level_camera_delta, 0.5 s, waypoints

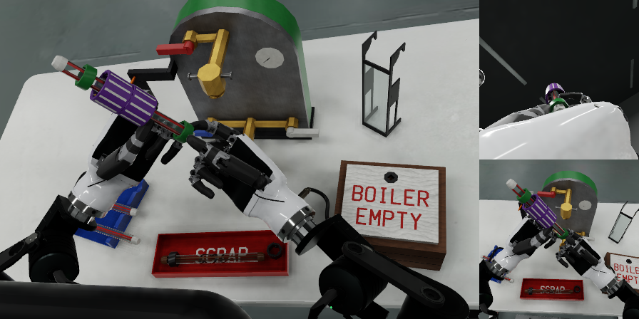R -155 418 336, -42 -88 23, -29 36 89, 22, tips -42 127 187, -45 171 205, -49 122 152, -69 128 142, -89 134 133. L -187 377 336, 63 -77 -10, 14 -2 99, 14, tips 37 103 197, 40 153 209, 44 111 154, 66 116 149, 87 119 142. Camera 714, -18 81 56, 98 22 0

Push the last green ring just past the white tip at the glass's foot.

R494493500486480502483t500499500i500501500m500500500 L500500500500500500486t500499500i500500500
